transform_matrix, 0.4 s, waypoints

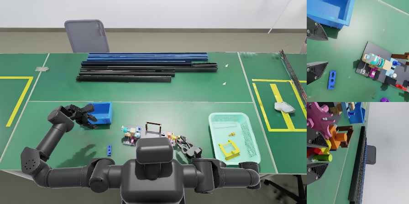R 335 -189 125, 80 59 -13, 59 -81 0, 32. L 390 401 235, 10 -41 -91, -97 -25 1, 44. Camera -161 -12 1384, 54 1 -84, 1 -100 -1
right matrix: 0.103 0.593 0.799 0.335 0.077 -0.805 0.588 -0.189 0.992 0.001 -0.129 0.125; gripper: 0.032
left matrix: 0.232 -0.968 0.100 0.390 -0.877 -0.253 -0.408 0.401 0.420 0.008 -0.907 0.235; gripper: 0.044

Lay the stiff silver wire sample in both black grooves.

right matrix: 0.121 0.616 0.778 0.308 0.147 -0.787 0.600 -0.229 0.982 0.041 -0.186 0.141
left matrix: 0.233 -0.967 0.099 0.390 -0.878 -0.253 -0.407 0.401 0.419 0.008 -0.908 0.235; gripper: 0.045
